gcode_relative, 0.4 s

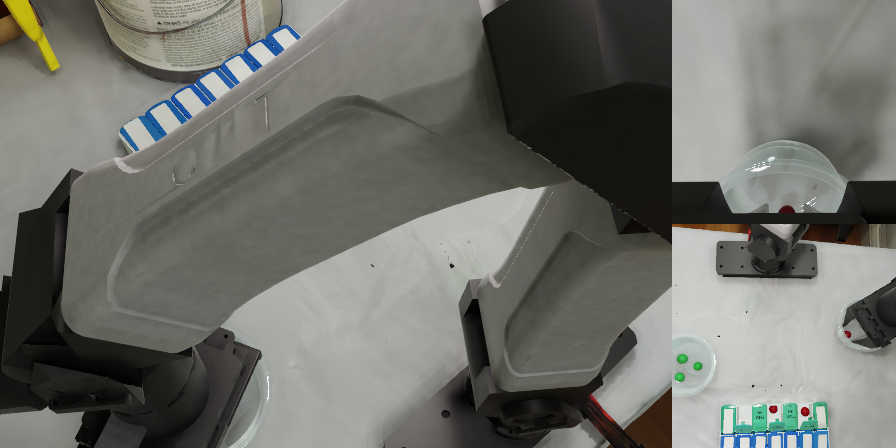R 152 156 21, -3 1 -100, 87 49 -2, 30. Camera -21 186 558, 34 -29 -89, -64 -76 0

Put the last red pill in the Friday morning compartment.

G91 G1 X0.3 Y0.2 Z-0.2
